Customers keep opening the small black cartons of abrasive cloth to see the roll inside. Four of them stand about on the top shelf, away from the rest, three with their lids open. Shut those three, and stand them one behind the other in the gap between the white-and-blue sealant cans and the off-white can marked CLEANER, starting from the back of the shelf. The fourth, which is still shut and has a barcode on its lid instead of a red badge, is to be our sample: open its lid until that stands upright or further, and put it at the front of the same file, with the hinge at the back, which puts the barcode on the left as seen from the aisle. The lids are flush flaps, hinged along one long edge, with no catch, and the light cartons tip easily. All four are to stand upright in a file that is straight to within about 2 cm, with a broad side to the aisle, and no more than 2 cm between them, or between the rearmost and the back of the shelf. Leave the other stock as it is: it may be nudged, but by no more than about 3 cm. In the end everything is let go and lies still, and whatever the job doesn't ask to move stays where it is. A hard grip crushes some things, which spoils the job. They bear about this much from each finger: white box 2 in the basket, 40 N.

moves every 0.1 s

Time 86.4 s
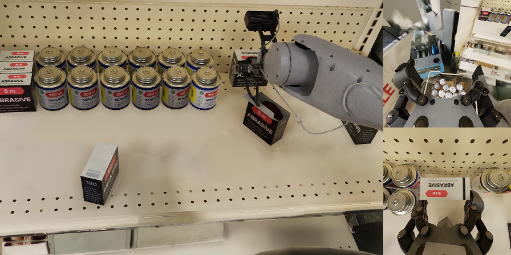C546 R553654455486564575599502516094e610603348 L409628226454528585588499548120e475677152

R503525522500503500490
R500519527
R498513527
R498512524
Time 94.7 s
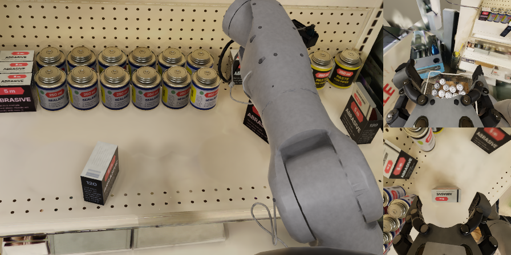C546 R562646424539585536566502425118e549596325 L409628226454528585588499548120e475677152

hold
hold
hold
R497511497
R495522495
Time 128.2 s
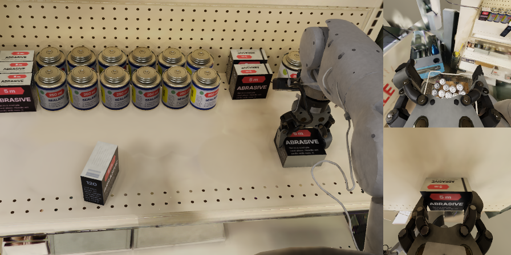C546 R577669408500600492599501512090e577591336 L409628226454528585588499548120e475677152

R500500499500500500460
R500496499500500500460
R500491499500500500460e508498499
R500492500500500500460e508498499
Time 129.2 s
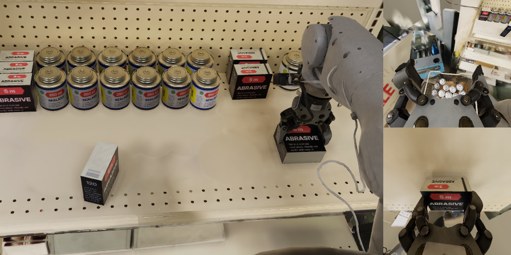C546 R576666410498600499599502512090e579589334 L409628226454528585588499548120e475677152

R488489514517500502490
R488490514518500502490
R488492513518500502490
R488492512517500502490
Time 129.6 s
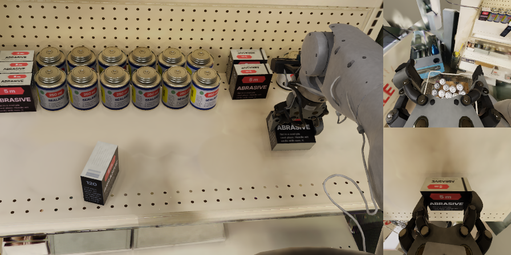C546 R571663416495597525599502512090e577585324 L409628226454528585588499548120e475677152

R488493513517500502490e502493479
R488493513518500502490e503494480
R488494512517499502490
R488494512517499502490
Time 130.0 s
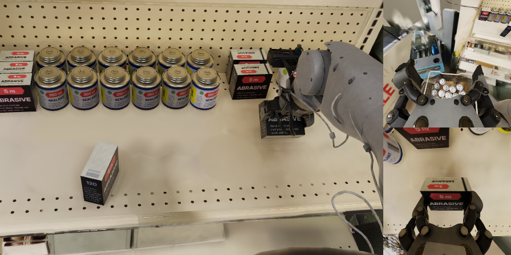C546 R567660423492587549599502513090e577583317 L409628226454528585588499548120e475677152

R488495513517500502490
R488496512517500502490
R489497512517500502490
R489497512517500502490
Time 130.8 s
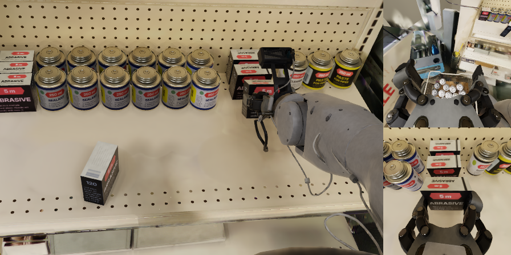C546 R557656435487549586599501514090e573584315 L409628226454528585588499548120e475677152

R493506512516500502490
R497507513516500502490
R499510513516500502490
R499511514516500502490
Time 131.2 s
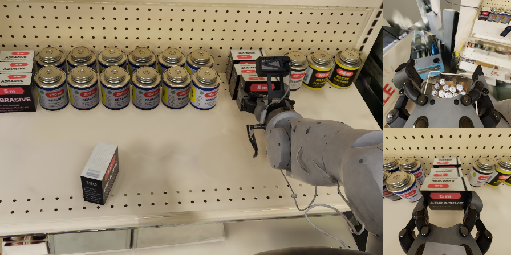C546 R556657441486524596599501514090e569587323 L409628226454528585588499548120e475677152

R500513511508500501490
R500512508
R499504506
R499502503
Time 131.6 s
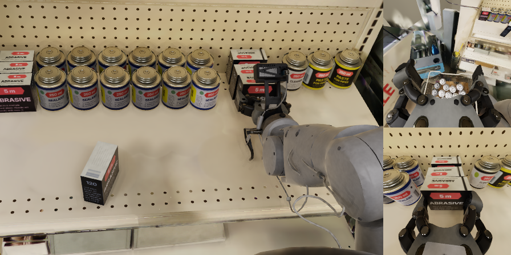C546 R556661444486521597599501514090e567589329 L409628226454528585588499548120e475677152

R499501501500500500521
R499500501500500500521
R500499501500500500517
hold
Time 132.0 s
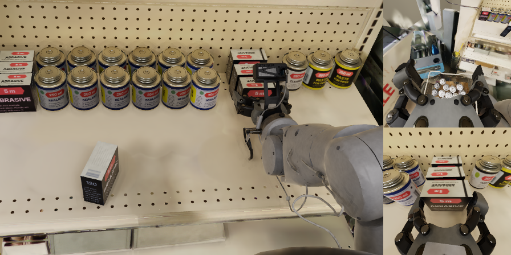C546 R555661444486521597599501515109e567590329 L409628226454528585588499548120e475677152

R500500499
hold
R502495486497500500500
R504490473494500499500
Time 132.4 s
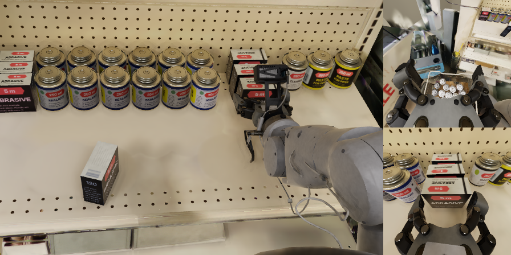C546 R556661440486525596599501514109e568588325 L409628226454528585588499548120e475677152

R504481469492500499500e520482457
R504477470490500499500e523484453
R502468471487500499510
R502462472485500498510
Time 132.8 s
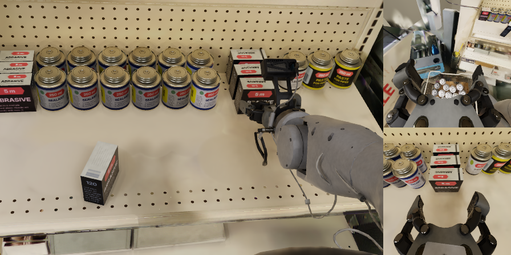C546 R558654427487545589599501514115e575582308 L409628226454528585588499548120e475677152

R500469485493500499506
R500483498e510499491
Re508499501
hold
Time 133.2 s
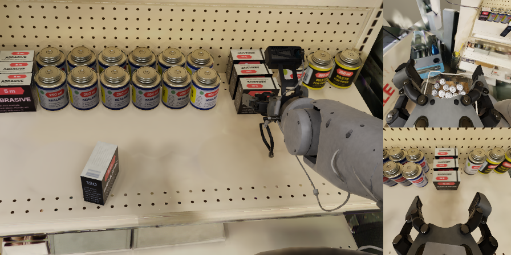C546 R558648425488547587599501514118e579581302 L409628226454528585588499548120e475677152

hold
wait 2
R490499500502496500500e500500501
R464496498506485498500e498500503
R431498490509471496500e494501505
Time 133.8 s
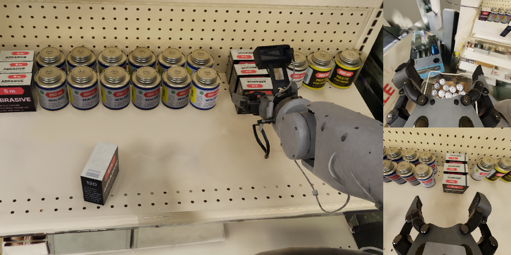C546 R547645425474541587596498529118e578582302 L409628226454528585588499548120e475677152

R404503474509461496500e491501508
R390510451507454498500e490502509
R390517428503451501500e489502509
R406522412498453503500e489502509
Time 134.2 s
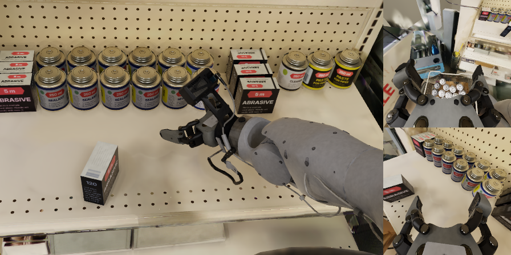C546 R504649401424534555556492583118e575582305 L409628226454528585588499548120e475677152

R430522410494459503500e490502508
R454518424492469503500e493502507
R476511452494482502500e496501505
R492505481497493500500e498501502
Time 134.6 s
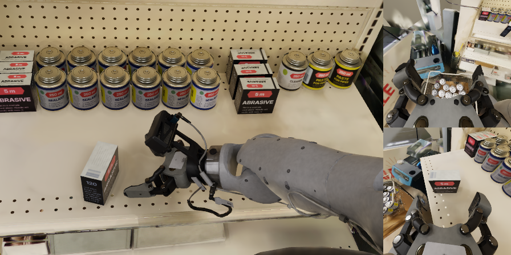C546 R487654376408534519521501598118e572583308 L409628226454528585588499548120e475677152

R499502496
hold
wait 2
R490507503
R480514505
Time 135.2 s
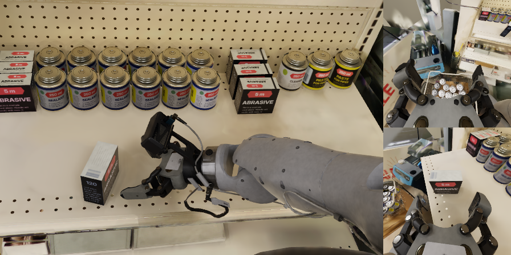C546 R484656376408534519520501598118e570584309 L409628226454528585588499548120e475677152

R475518505
R477517504e486508520
R485511503e493505516
R488508502
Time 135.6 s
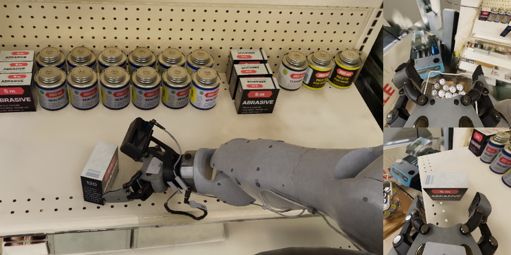C546 R476661378408534519520501598118e564586315 L409628226454528585588499548120e475677152

R488508503
R488509502
R493505501
R498501500500499500460
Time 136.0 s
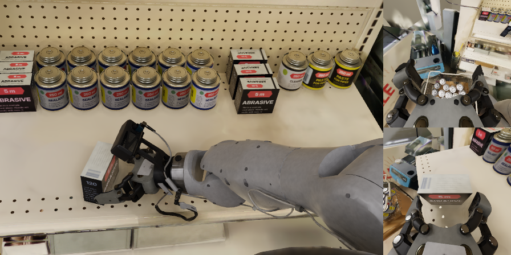C546 R473664378408534518520501598112e562588317 L409628226454528585588499548120e475677152

R499500500500499501460
R500499501500500501460
R500500501500500500460
R500491501500500500460
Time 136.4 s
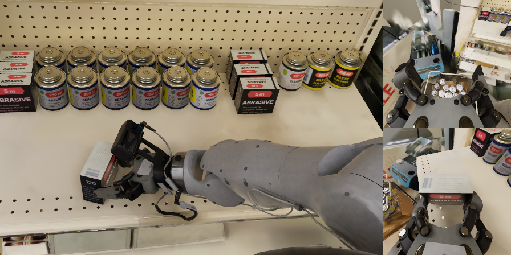C546 R473663378408534517519501598090e562587318 L409628226454528585588499548120e475677152

R500482500500500500460
R500484501
R499492501
R500498500
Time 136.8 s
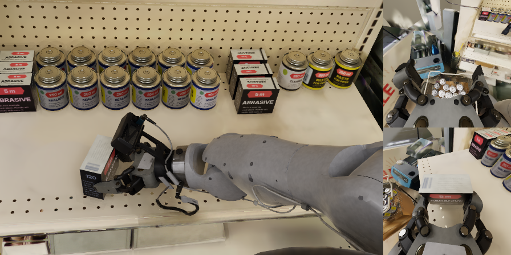C546 R473659378408534518519501598090e564586316 L409628226454528585588499548120e475677152

R499498499
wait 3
R512499507500506500490
R525499515500511500490
R531501519500513500490
R531501519500513500490
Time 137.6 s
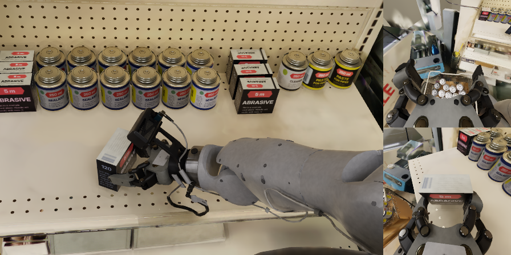C546 R482659384411534531533502594090e567585313 L409628226454528585588499548120e475677152

R531501518500513500490
R531500519501513500490
R531500518500513499490e514496496
R531500518500513500490e515496496
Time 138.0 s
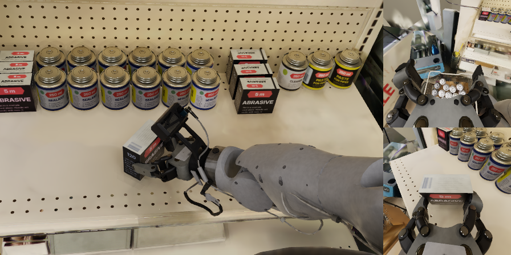C546 R494659392419534547550501586090e570583310 L409628226454528585588499548120e475677152

R531499517500513501490
R532500517500513500490
R532500516500513500490
R532500516500513500490
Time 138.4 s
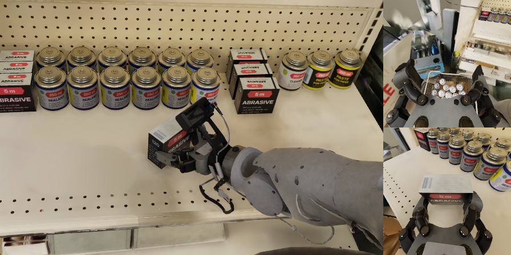C546 R507659399429533562566502575090e574583307 L409628226454528585588499548120e475677152

R533501515500512500490
R533501515500513500490e510498498
R533500515500513500490e511498498
R532500513500512500490
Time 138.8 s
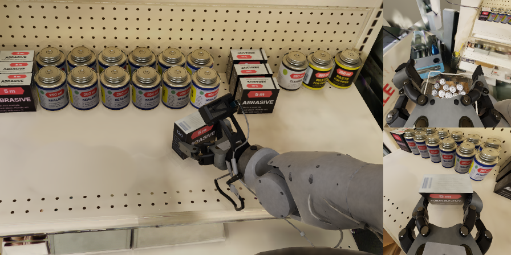C546 R520659405441533574578502562090e577582306 L409628226454528585588499548120e475677152

R534501513500513500490
R534501512500513500490
R534501512500513500490
R534500511500513499490
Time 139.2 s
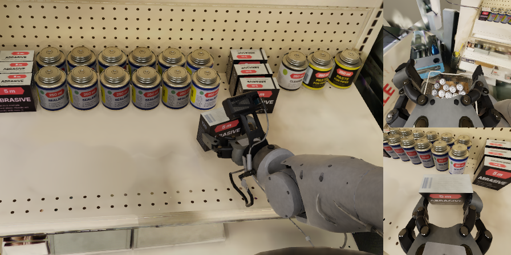C546 R534660410456533583589502546090e578582305 L409628226454528585588499548120e475677152

R534500511500513499490e508499499
R534500511500513500490e509499501
R520501506499507501490
R517501505500506500490
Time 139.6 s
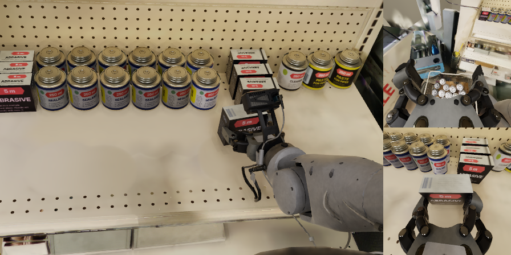C546 R545659413468533589594502533090e580581304 L409628226454528585588499548120e475677152

R521501507500508500490
R522501507500508500490
R513501504500505500490
R510501503500504500490
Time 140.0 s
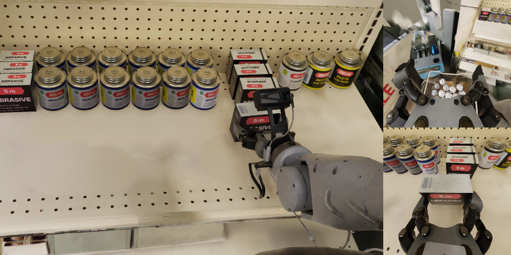C546 R551659416476533591597503524090e580581305 L409628226454528585588499548120e475677152

R511501503500504500490
R511501504500504499490
R509501503499503499490
R508501503499503500490e505500503
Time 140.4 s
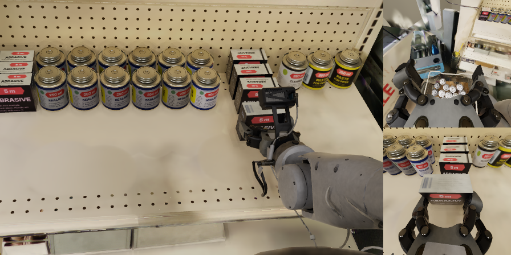C546 R555660417481534592598502520090e580581305 L409628226454528585588499548120e475677152

R508500503500503500490
R507500503500503500490
R508500503
R505500502500502500490
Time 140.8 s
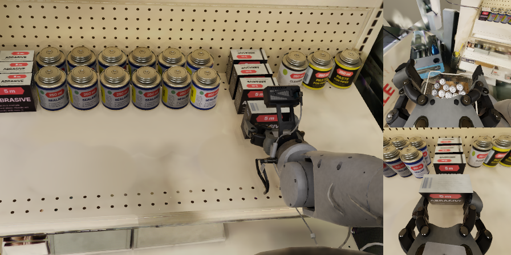C546 R558660418484534593599502516090e581581306 L409628226454528585588499548120e475677152

R503501501
hold
hold
hold
R498503513
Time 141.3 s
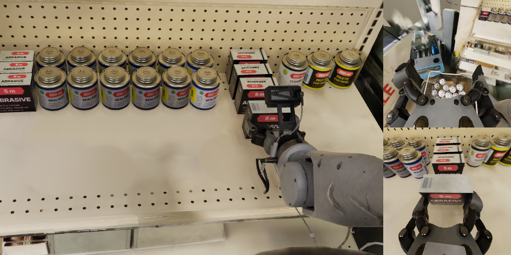C546 R558660419485534593599502515090e580582307 L409628226454528585588499548120e475677152

R496506526501500500490
R497509527
R498511521
R499507511
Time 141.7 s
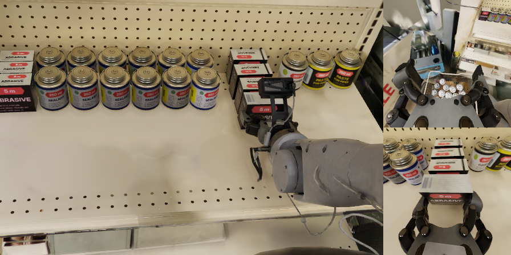C546 R557662428485533593599502515089e578583316 L409628226454528585588499548120e475677152

R500505504
R500502501500499501521
R500501500500499501521
R501501500500500500518
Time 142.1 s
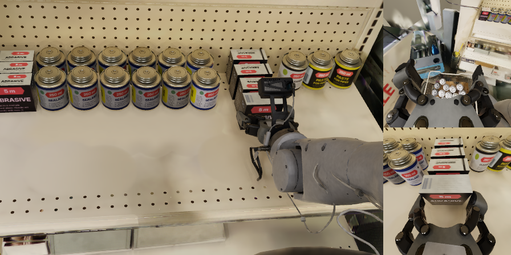C546 R557663428484533593599503516107e578583318 L409628226454528585588499548120e475677152

R500501499
R501494500496501499500
R501486501491501498500
R500476503492501498500
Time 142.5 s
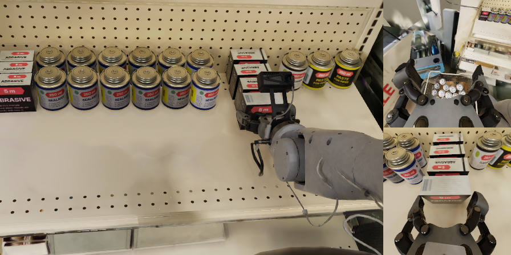C546 R557661428486542590599502515110e579583314 L409628226454528585588499548120e475677152

R501474504493501498500
R501484503496500499460
R500491502500500500460
R500499500500500499460
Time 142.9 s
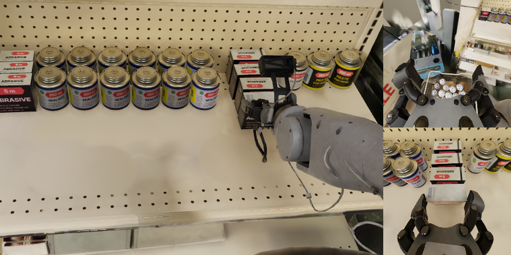C546 R557656429486546588599502514096e581582311 L409628226454528585588499548120e475677152

R500500499500500499460
R501499498492500499460
R501498498484500498460
R501496499482501497490
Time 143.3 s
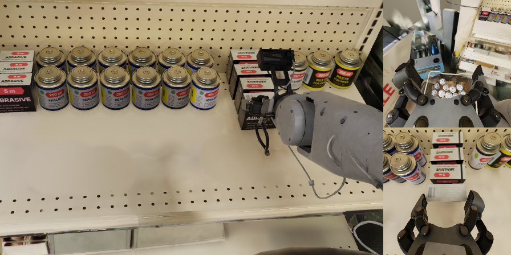C546 R557655428488560579599501514096e581582311 L409628226454528585588499548120e475677152

R500496499482501497490
R500496500482500498490
R500496501482500498490
R501496501482500498490
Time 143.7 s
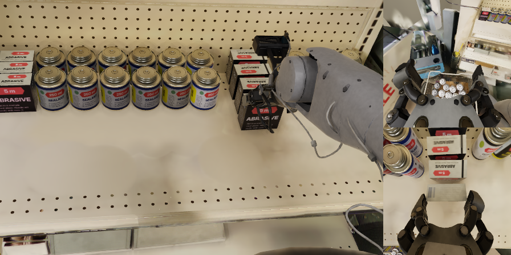C546 R557654427491579560599501514096e581583316 L409628226454528585588499548120e475677152

R501497502482500498490
R501497503482500498490
R500497503482500497490
R500498503482500497490
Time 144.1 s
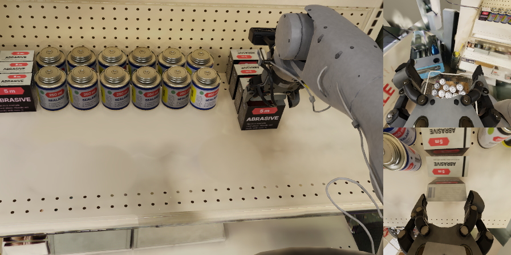C546 R557652427494593536599501513096e579586328 L409628226454528585588499548120e475677152

R500498504482500498490
R500500504490500499515
R500502505498500500515
R500501501500500500513
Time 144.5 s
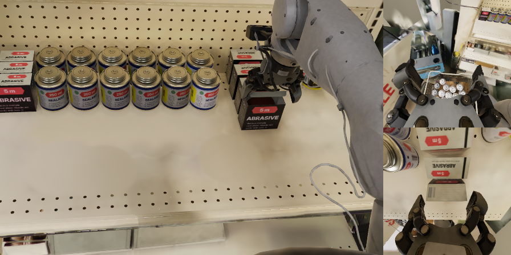C546 R557651428495597524599502513108e577590336 L409628226454528585588499548120e475677152

hold
hold
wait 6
R500503487504500500500
R501506475508499501500
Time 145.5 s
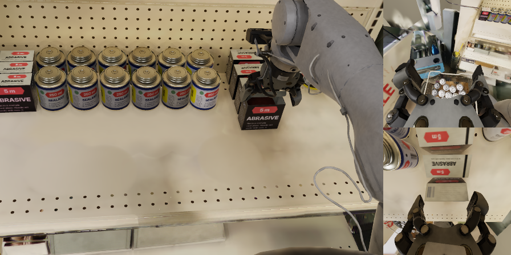C546 R557653425495596528599501513109e578588332 L409628226454528585588499548120e475677152

R502504466509499501500
R502504466509499501500
R501502479505500501460
R500499492501500500460
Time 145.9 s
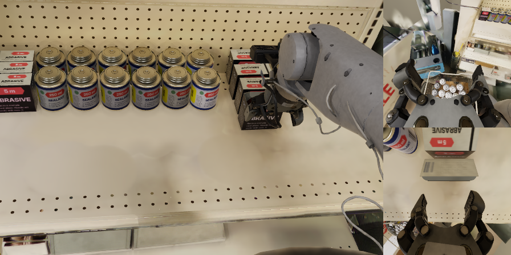C546 R558655415493593537599502515088e581583318 L409628226454528585588499548120e475677152

R500499501500500500460
R500499502500500500477
R500499507500500500489
R499499513
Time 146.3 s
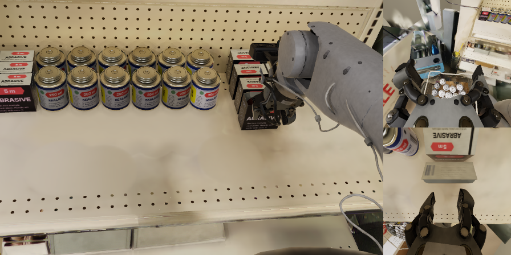C546 R557655417493593537599501515056e580583319 L409628226454528585588499548120e475677152

R499496513
R499493512
R499491514
R499491516
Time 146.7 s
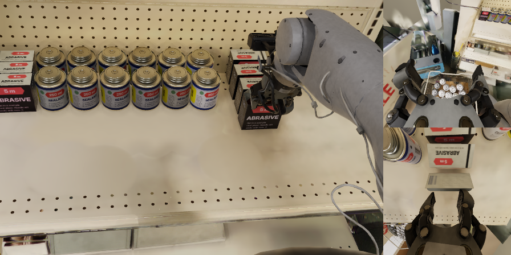C546 R556652423493593537599501515056e579585324 L409628226454528585588499548120e475677152

R500495511
R499498510
R499499510
R499499511
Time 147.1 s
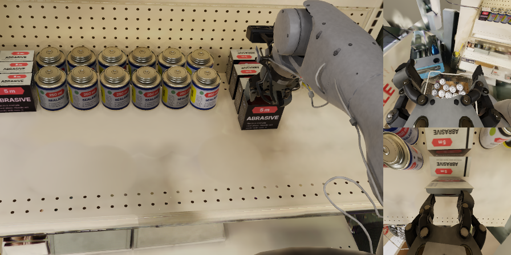C546 R556651427493593537599501515056e578586328 L409628226454528585588499548120e475677152

R500500509
R500500507
R500500506
R499499507
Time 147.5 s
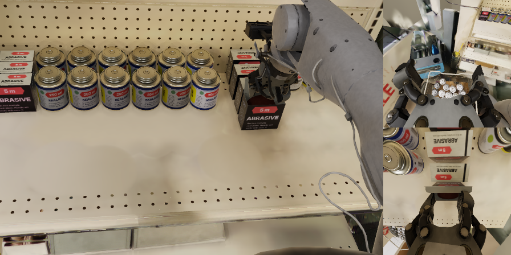C546 R556651430493593537599501515056e578588330 L409628226454528585588499548120e475677152

R499499507
R499500505
hold
hold
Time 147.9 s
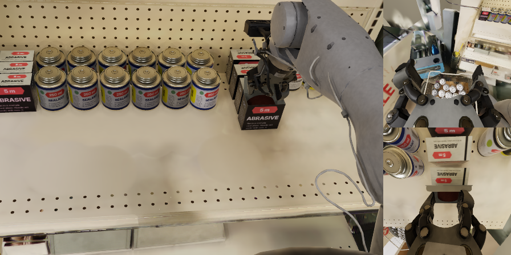C546 R555651432493593537599501514056e577588332 L409628226454528585588499548120e475677152

hold
hold
R502486489505500501521
R503473478511500501521
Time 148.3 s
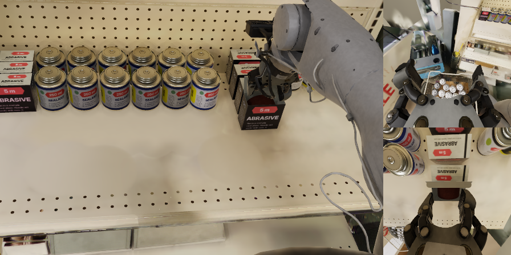C546 R556648429492591541599502515068e579587327 L409628226454528585588499548120e475677152

R504463472514501502534
R505463470513501502524
R505463471513500502535
R505463472513500502524
